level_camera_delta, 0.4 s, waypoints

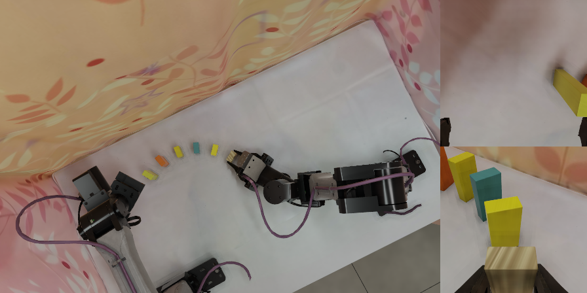R 36 1181 43, -79 38 48, 51 -4 86, 29. L -247 1074 -63, -9 99 10, 48 -4 88, 86. Camera 1227, 0 100 6, 100 0 0

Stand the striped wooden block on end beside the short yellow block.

R498490500500501506487 L491505494497499505501
